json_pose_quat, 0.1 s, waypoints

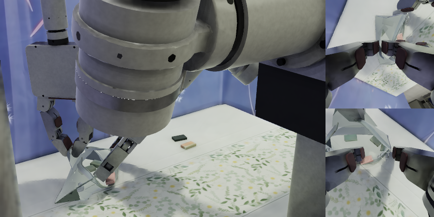R 556 154 32, 52 32 -79, 63 -77 10, 100. L 575 242 77, -3 -3 -100, -78 -62 4, 18. Camera -342 628 582, 75 -55 -37, -59 -81 0
{"right": {"position": [0.556, 0.154, 0.032], "rotation": [0.064, -0.887, -0.330, -0.317], "gripper": 0.100}, "left": {"position": [0.575, 0.242, 0.077], "rotation": [0.018, 0.900, -0.436, -0.006], "gripper": 0.018}}

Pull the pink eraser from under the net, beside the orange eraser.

{"right": {"position": [0.561, 0.151, 0.032], "rotation": [0.065, -0.887, -0.330, -0.317]}, "left": {"rotation": [0.015, 0.898, -0.440, -0.010]}}
